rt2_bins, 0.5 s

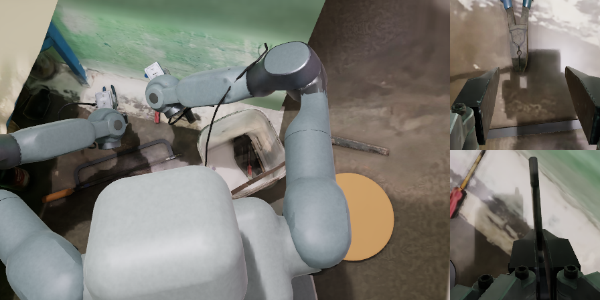R 504 0 181, 31 -7 -95, 32 -93 17, 6. L 482 220 141, 37 12 -92, 0 -99 -13, 46. Camera 20 -57 1451, 22 -4 -97, -19 -98 0

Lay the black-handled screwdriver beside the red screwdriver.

0 137 129 78 134 127 130 255 128 128 128 128 128 128 137
